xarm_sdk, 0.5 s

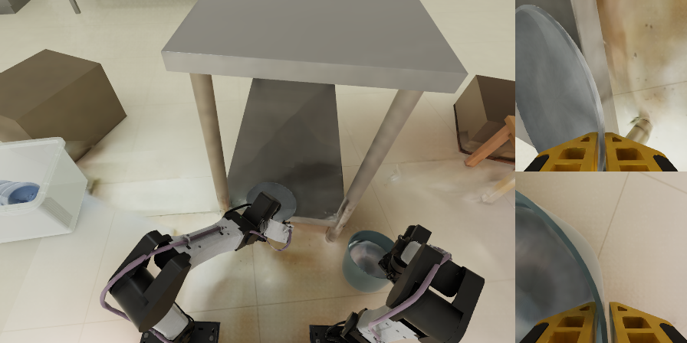R 184 -411 179, 3 -26 -97, -88 -46 10, 7. L 322 5 269, 54 -23 -81, -77 25 -59, 3. Camera -75 19 1036, 62 2 -79, 3 -100 0
right.set_servo_cartesian([184.3, -411.4, 178.6, 174.2, -14.0, -61.1])
right.set_gripper_position(59)
left.set_servo_cartesian([322.2, 4.8, 269.3, -143.9, -2.3, -109.9])
left.set_gripper_position(24)

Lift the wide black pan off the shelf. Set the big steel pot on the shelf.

right.set_servo_cartesian([173.5, -391.8, 240.4, 181.4, -18.0, -57.5])
right.set_gripper_position(0)
left.set_servo_cartesian([264.4, 30.9, 311.4, -142.5, -3.5, -108.8])
left.set_gripper_position(0)
